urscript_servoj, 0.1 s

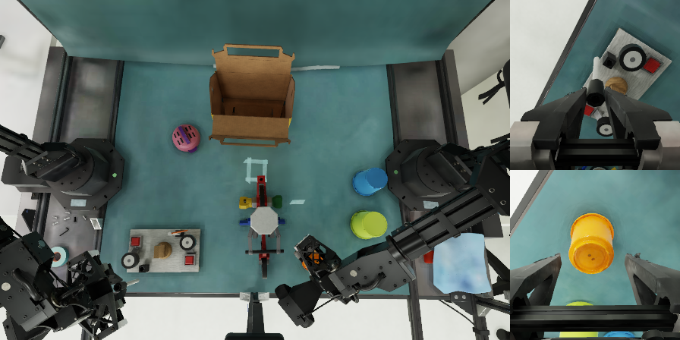R joints 37 13 15 0 62 -4, -230 -155 84, 1 -1 -100, 76 65 0, 65. L joints -56 -6 24 -1 70 94, -269 285 166, -5 -2 -100, 86 51 -5, 17. Camera -152 -1 784, 21 0 -98, 0 -100 0
servoj([0.6429, 0.2336, 0.2674, -0.0014, 1.0829, -0.0756]) # right
rq_move(6) # right
servoj([-0.9701, -0.1131, 0.4112, -0.0111, 1.2180, 1.6344]) # left
rq_move(190) # left

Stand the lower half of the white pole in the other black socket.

rq_move(1) # right
servoj([-0.9686, -0.1054, 0.4166, -0.0110, 1.2143, 1.6358]) # left
rq_move(255) # left
